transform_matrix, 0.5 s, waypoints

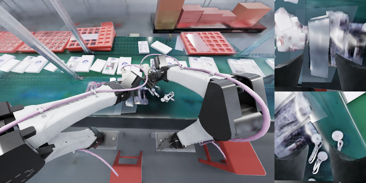R 369 -75 63, 30 49 -82, 85 -53 -1, 46. L 287 68 84, 61 7 -79, 10 -100 -1, 71. Camera 53 -1 571, 45 1 -90, 3 -100 0
right matrix: 0.441 0.847 0.296 0.369 0.691 -0.531 0.490 -0.075 0.572 -0.012 -0.820 0.063; gripper: 0.046
left matrix: 0.786 0.096 0.611 0.287 0.068 -0.995 0.069 0.068 0.615 -0.013 -0.788 0.084; gripper: 0.071

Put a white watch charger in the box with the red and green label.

right matrix: 0.457 0.834 0.309 0.366 0.683 -0.551 0.480 -0.064 0.570 -0.008 -0.821 0.030; gripper: 0.045
left matrix: 0.783 0.114 0.611 0.290 0.083 -0.993 0.079 0.068 0.616 -0.011 -0.788 0.054; gripper: 0.072
